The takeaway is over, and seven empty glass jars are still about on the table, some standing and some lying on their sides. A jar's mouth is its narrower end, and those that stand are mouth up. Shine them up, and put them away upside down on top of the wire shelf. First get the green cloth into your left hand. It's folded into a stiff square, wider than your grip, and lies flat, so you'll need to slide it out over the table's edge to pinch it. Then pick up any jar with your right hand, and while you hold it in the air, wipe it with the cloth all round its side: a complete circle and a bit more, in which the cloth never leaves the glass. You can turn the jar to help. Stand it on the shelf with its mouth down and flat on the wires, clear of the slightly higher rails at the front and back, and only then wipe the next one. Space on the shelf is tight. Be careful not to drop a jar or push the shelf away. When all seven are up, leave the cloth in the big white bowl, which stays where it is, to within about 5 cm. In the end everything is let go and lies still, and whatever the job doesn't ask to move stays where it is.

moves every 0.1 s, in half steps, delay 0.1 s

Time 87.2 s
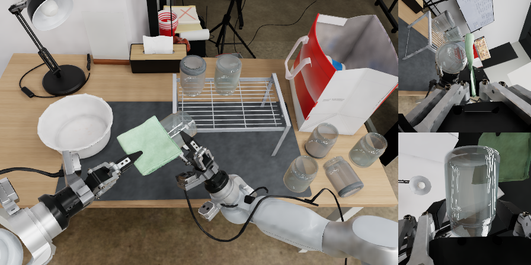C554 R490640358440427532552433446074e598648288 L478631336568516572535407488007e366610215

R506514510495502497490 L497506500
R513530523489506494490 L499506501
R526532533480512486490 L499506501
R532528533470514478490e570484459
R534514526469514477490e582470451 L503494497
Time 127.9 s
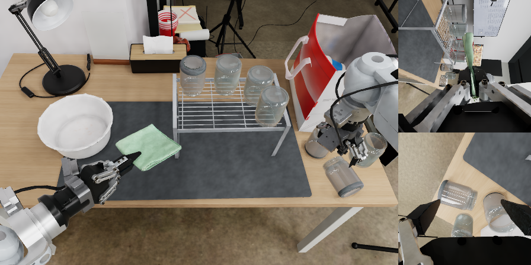C554 R606679363515599496448512585101e613591279 L477632336568517572504402519006e397551231

R519508486511536498500
R515508484513536499500
R514506485513534499500e511474474
R512506487514534501500e512470471
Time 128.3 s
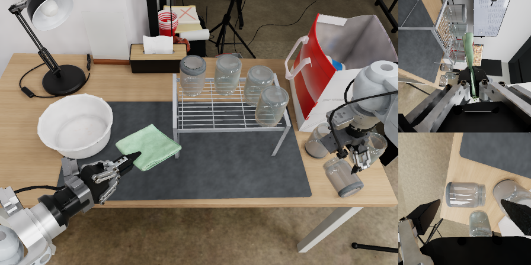C554 R610680360515599499474505596101e616588274 L477632336568517572504402519006e397551231

R516504485516534499500
R512504484517532501500
R508504485517532501500
R506504486517532504500
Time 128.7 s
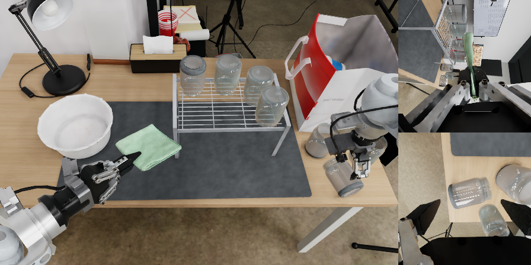C554 R613681358516599507499493600101e621585267 L477632336568517572504402519006e397551231

R506504486518532505500
R506504486518532505500e526502460
R502504487517532507500e523504463
R509504486517532507500
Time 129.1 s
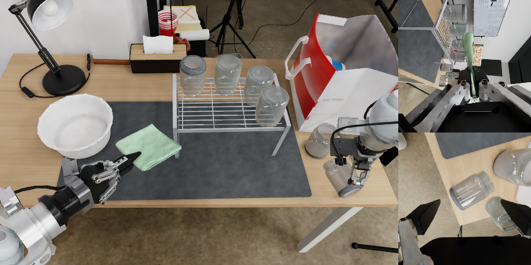C554 R614682355515598516523480595101e627586259 L477632336568517572504402519006e397551231

R509506486517534507500
R505504488518532508500
R503504489519530510500
R518506487517532507500
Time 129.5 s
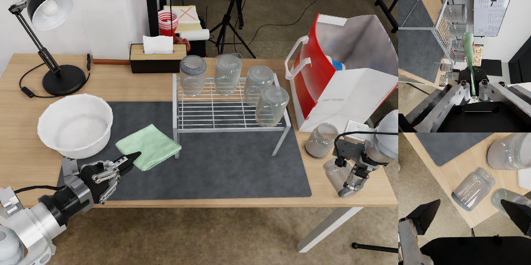C554 R614683354512596526547471583101e630586252 L477632336568517572504402519006e397551231

R524506484514532506500e477438480
R521508484515532508500e487460477
R519506486515532508500
R515510484515532511500
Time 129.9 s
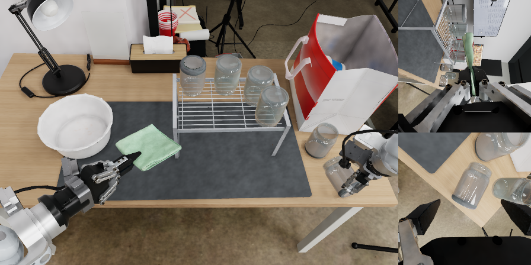C554 R617684352513593534567466566101e628576247 L477632336568517572504402519006e397551231

R512512487515532514500e517508468
R511514488515530514500e519514470
R513514491516530512500
R509518495512522511500
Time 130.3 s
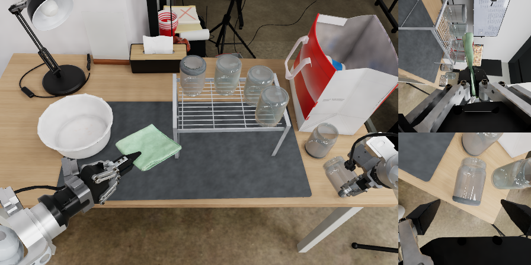C554 R619686350513590542584467544101e631578241 L477632336568517572504402519006e397551231

R504518499507512507500e496492501
R505516503505510506500e482472513
R513516499503510503500
R511516498503510503500
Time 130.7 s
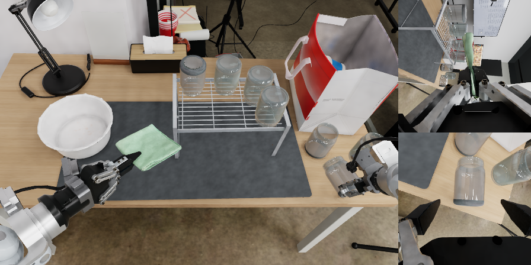C554 R620689350511588546590471533101e632579240 L477632336568517572504402519006e397551231

R508516500504510504500e487482512
R504512499503506503500e485478513
R509506495
R504502499
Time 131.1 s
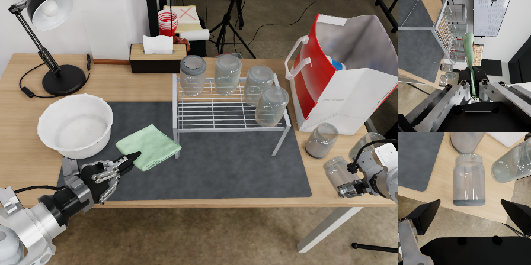C554 R621691350511587548592473528101e630577241 L477632336568517572504402519006e397551231

hold
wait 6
R502514509
R505530517500498500500
R506544522e482498549
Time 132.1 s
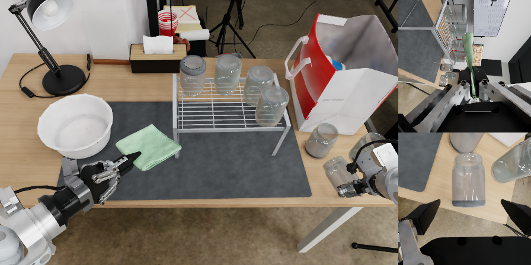C554 R621693351512587548592472528101e630577243 L477632336568517572504402519006e397551231

R507542520e477496550
R508538515
R505532512
R502518509
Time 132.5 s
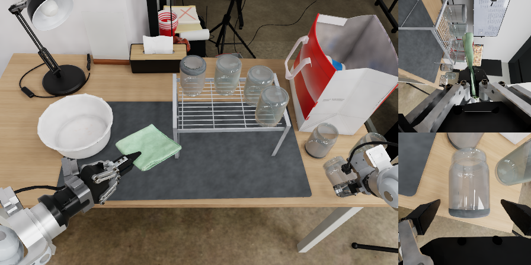C554 R622701355512587548592472529101e627578251 L477632336568517572504402519006e397551231

R502512509
R500512508e490498519
R500514508e489498521
R502516506
